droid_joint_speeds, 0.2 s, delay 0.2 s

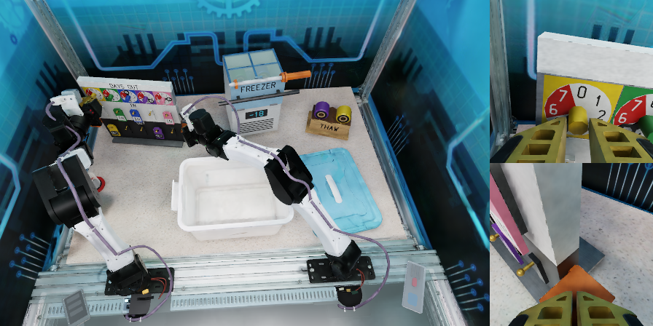R joints 45 144 119 -3 7 4, 500 171 111, 69 54 -47, 61 -79 -1, 0. L joints 27 110 67 43 35 -9, 527 463 242, 99 -14 0, -14 -98 15, 14. Camera -183 2 945, 53 -3 -85, -5 -100 0

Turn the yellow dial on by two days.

[0.00, 0.00, 0.00, 0.00, 0.00, 0.00, 1.00, 0.00, 0.00, 0.00, 0.00, 0.01, -0.02, 0.55]
